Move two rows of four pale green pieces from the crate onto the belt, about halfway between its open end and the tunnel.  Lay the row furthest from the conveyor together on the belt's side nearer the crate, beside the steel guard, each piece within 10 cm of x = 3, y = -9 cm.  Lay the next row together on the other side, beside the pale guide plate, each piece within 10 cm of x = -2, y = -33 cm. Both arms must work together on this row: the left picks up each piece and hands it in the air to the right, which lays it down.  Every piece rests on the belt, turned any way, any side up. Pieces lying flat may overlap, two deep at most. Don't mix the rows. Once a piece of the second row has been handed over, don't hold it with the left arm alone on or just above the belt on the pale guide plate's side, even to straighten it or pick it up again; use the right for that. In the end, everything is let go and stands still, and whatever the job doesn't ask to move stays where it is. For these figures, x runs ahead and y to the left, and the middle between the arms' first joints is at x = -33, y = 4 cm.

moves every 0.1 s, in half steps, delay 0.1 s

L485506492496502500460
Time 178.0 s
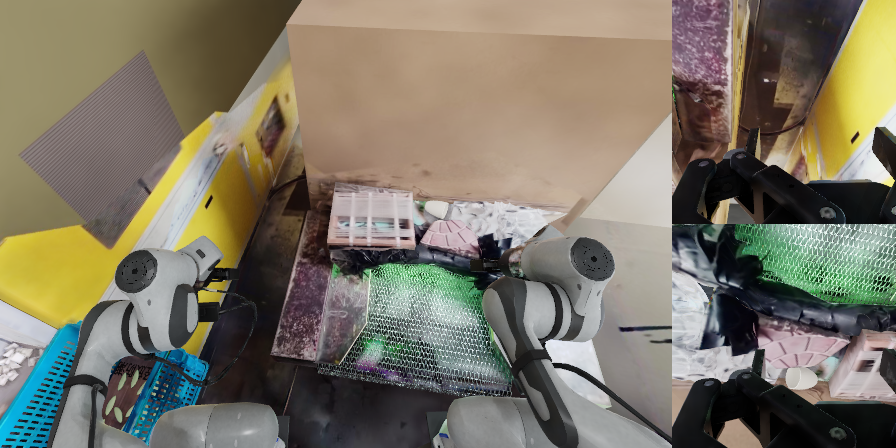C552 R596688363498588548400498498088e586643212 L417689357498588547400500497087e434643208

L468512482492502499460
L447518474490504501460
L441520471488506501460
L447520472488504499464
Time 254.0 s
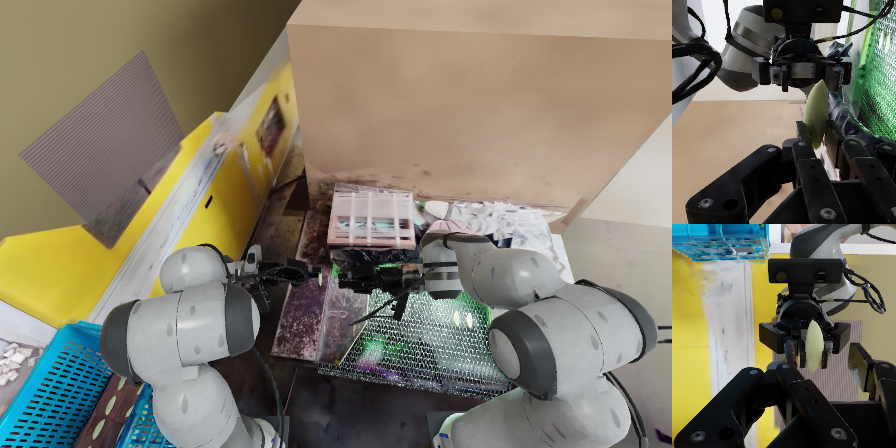C552 R495711364400500497500400499046e581618293 L484710371600499503500600501018e440620296

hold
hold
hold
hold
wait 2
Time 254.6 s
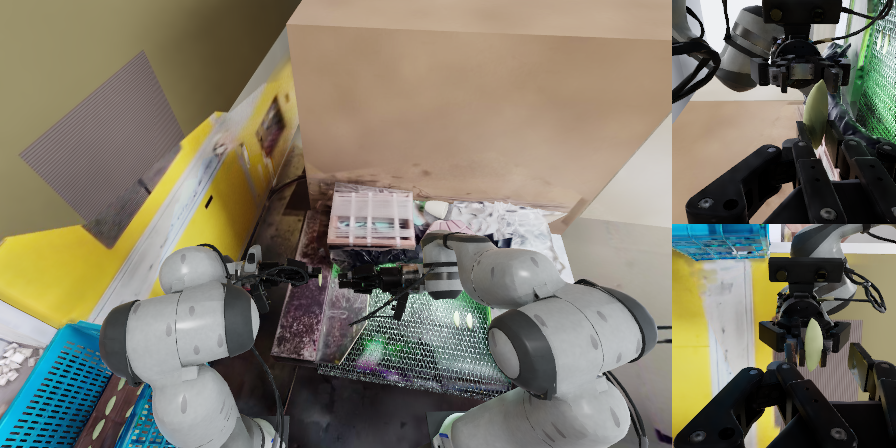C552 R495711365400500497500400500046e581618293 L484710371600500503500600501018e440620296

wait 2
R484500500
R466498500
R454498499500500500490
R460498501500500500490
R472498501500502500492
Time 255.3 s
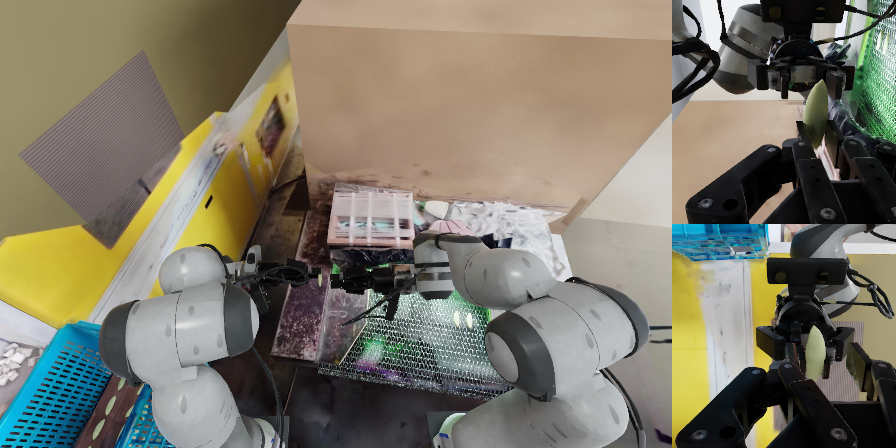C552 R489711364400500497500400499039e579618293 L483710371600500503500600500018e439620296

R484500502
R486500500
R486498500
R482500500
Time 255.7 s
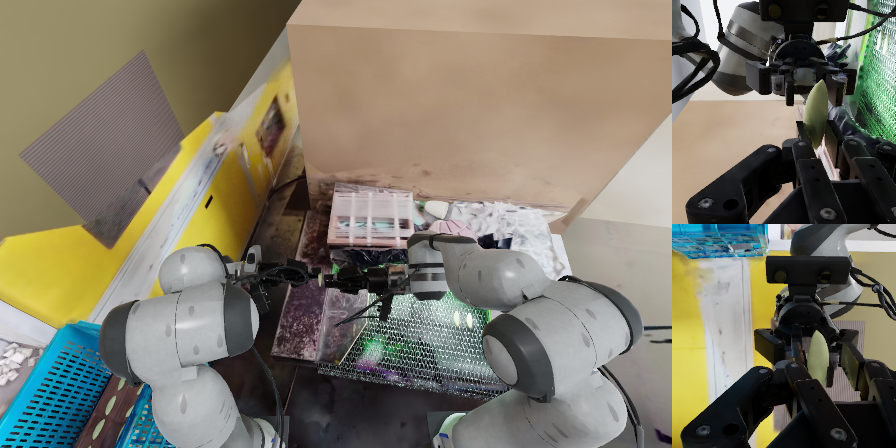C552 R485711364400500498500400499035e578619293 L483710371600500503500600500018e439620296

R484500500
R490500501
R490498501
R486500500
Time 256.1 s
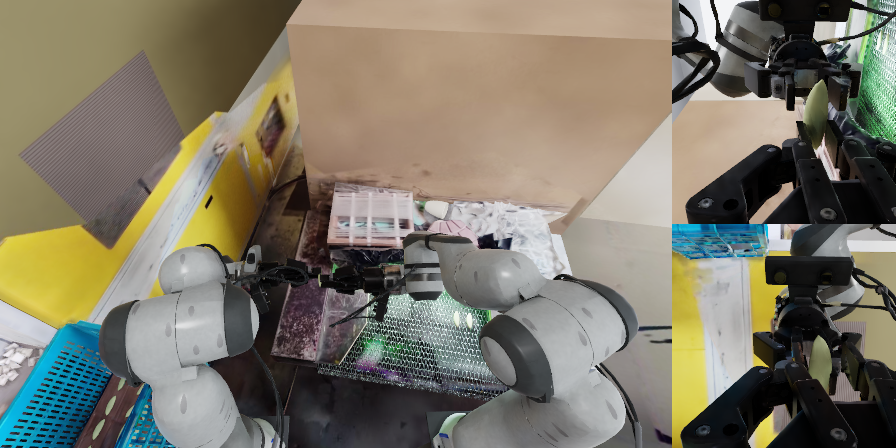C552 R482711364400500498500400499035e577619294 L483710371600500503500600500018e439620296

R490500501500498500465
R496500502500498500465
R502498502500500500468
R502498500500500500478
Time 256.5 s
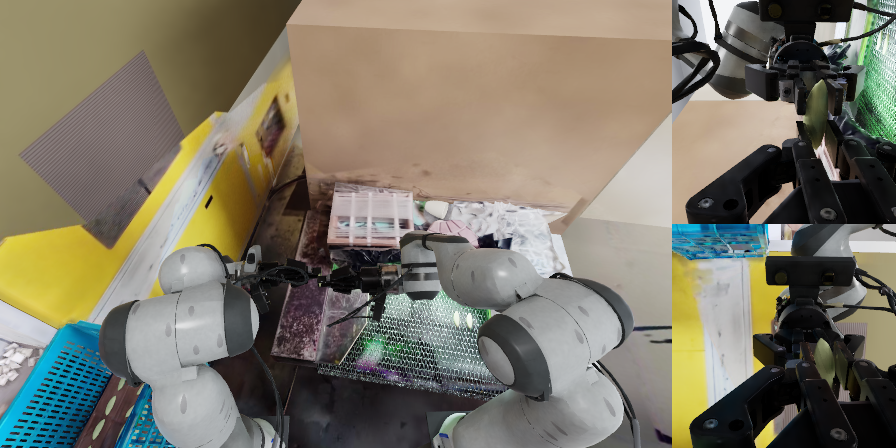C552 R481711364400500497500400499020e577619294 L483710371600500503500600500018e439620296

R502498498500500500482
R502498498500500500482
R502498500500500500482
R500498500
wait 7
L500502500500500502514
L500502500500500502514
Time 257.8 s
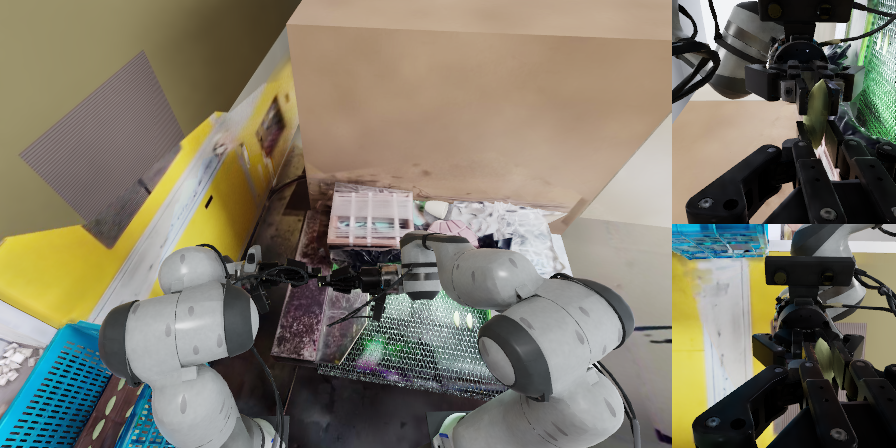C552 R481711364400500497500400499018e577619294 L483710371600500503500600500018e439620296

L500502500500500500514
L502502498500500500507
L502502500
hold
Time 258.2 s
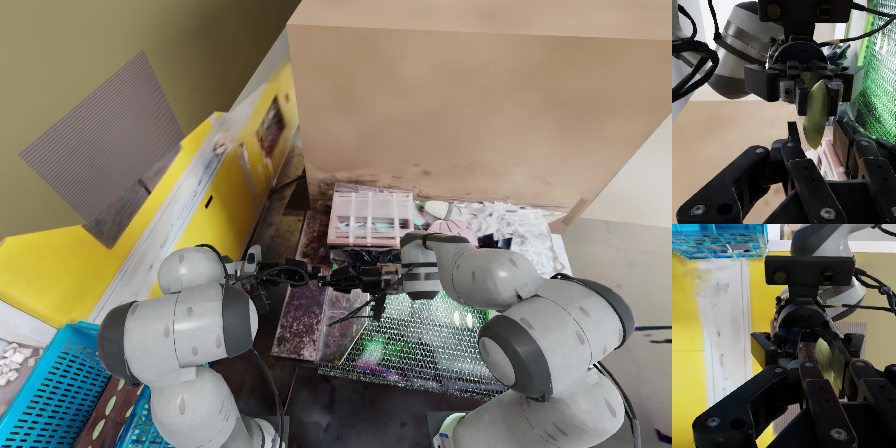C552 R481711364400500497500400499018e577619294 L483710371600500503500600500032e439620295

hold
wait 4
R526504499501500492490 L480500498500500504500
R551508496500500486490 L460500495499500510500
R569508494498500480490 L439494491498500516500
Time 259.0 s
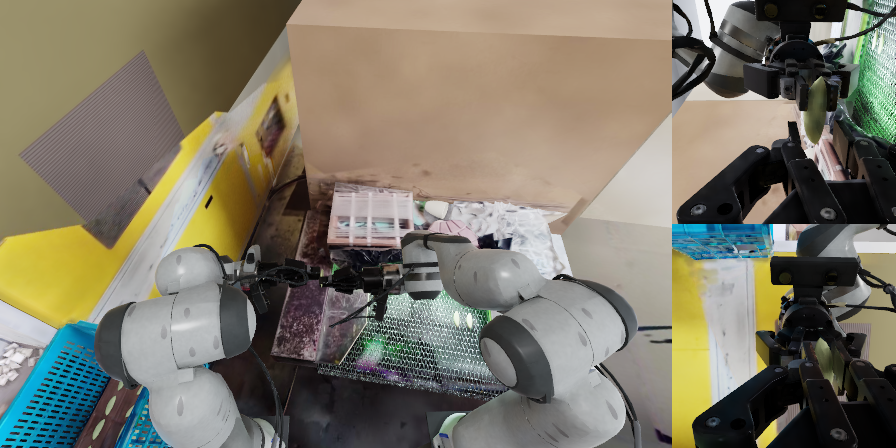C552 R484712364400504497496400499018e578618292 L481711371600503503497600500031e436620293

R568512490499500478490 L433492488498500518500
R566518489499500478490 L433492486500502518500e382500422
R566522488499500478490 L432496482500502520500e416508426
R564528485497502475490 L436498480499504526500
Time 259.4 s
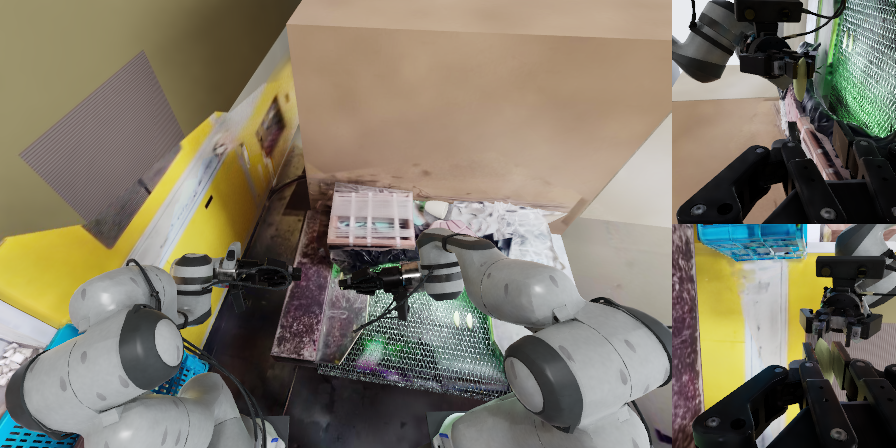C552 R498715363402520498480402500018e583616282 L467710369599516503484599500031e414619279

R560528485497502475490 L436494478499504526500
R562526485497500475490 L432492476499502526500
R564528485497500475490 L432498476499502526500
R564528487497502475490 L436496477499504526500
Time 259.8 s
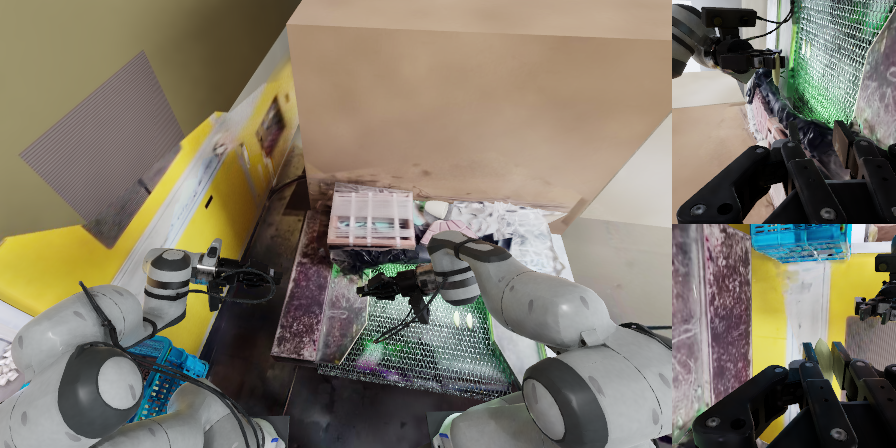C552 R512722360407537498463407502018e587616274 L453709365594534501466594500031e406620265

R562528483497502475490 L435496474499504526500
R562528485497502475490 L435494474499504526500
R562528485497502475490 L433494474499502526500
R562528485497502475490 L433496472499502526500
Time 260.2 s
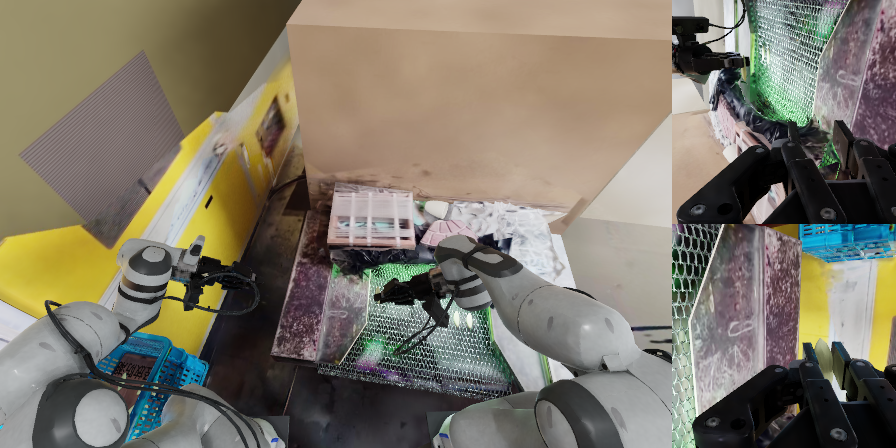C552 R525728357416554499446416505018e589616266 L439708360586551500449586501031e405622255

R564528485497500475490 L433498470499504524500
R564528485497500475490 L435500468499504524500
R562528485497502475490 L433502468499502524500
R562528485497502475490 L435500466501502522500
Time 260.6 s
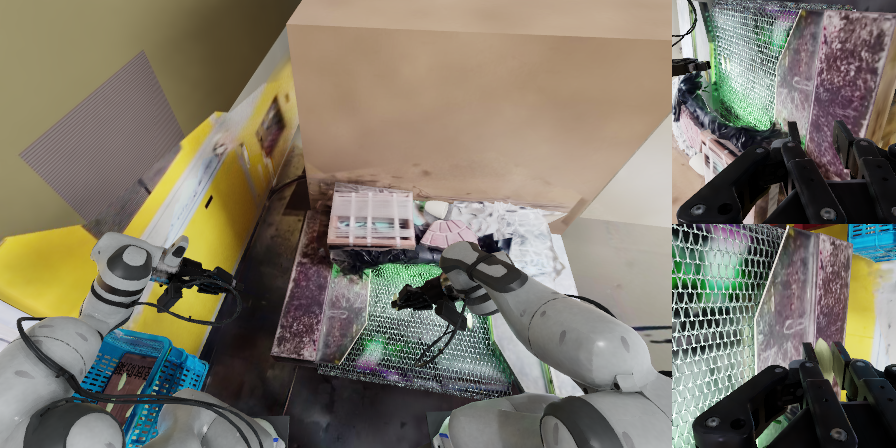C552 R539735354427568498432427507018e589617260 L425708355575566499434575503031e407623248

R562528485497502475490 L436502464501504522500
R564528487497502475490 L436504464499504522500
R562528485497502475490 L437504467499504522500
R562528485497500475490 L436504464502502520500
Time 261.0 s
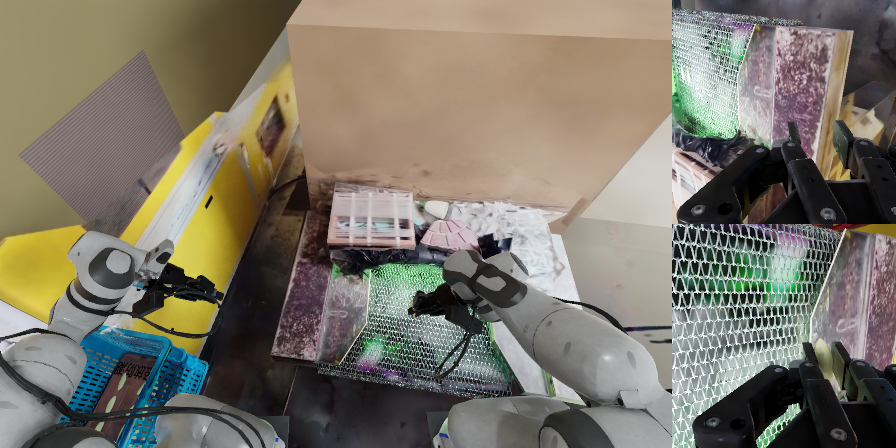C552 R553741351441580497420441510018e587617256 L411709349563577499423563506031e409624241

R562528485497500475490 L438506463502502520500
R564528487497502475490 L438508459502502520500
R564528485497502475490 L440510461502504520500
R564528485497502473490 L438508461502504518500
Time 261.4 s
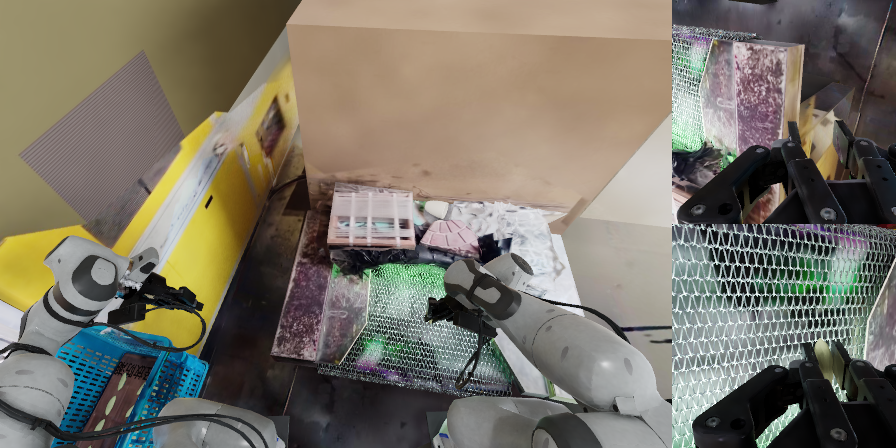C552 R566747348456590496411457512018e585618255 L398710342551586499414551508031e411626235

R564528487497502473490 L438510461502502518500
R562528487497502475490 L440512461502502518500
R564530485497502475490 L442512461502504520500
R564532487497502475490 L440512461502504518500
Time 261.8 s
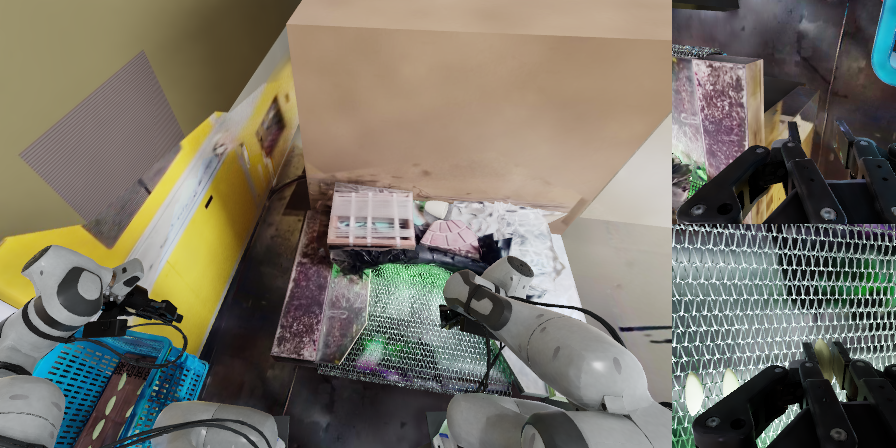C552 R580753345473596494404474514018e582618255 L385711334539592501409539511031e414628230

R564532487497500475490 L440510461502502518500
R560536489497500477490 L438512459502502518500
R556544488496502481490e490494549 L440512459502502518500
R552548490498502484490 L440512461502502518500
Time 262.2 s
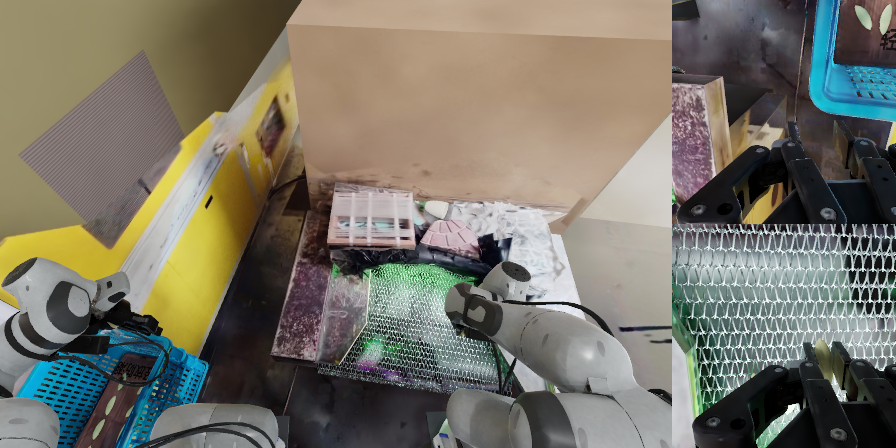C552 R593760342490599492402491516018e579617261 L372713327526597502404526514031e418630226

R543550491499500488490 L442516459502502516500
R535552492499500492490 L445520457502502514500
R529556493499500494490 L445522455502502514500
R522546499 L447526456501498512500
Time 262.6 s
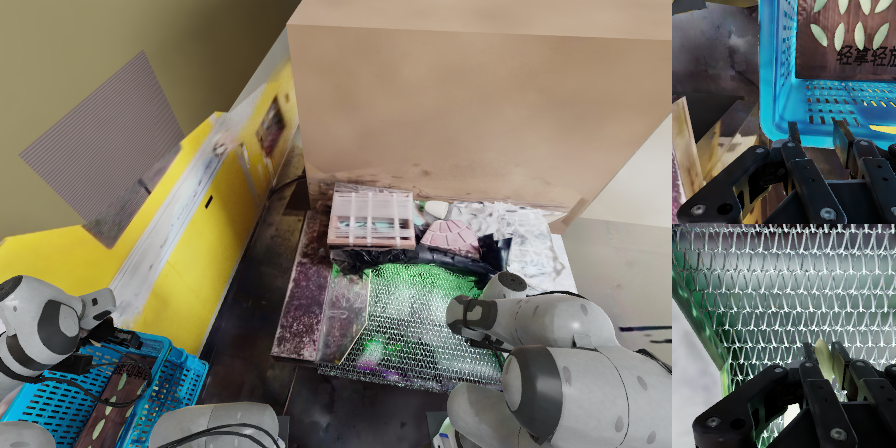C552 R602771340497600491401499516018e581616274 L360716319515599504402514516031e422631222

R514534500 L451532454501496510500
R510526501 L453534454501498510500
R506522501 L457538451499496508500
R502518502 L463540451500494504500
